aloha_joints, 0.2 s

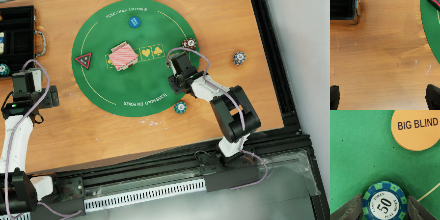R joints 19 95 43 -13 1 0, 324 -195 15, 39 13 -91, 32 -95 1, 39. L joints -4 75 52 -37 0 0, 320 284 128, 48 -3 -88, -6 -100 0, 81. Camera -138 -54 1417, 25 -5 -97, -18 -98 0
[-0.067, 1.315, 0.901, -0.645, -0.006, -0.006, 0.91, 0.334, 1.656, 0.750, -0.226, 0.015, -0.002, 0.43]

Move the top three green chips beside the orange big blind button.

[-0.067, 1.315, 0.901, -0.645, -0.006, -0.006, 0.91, 0.334, 1.656, 0.750, -0.226, 0.015, -0.002, 0.57]
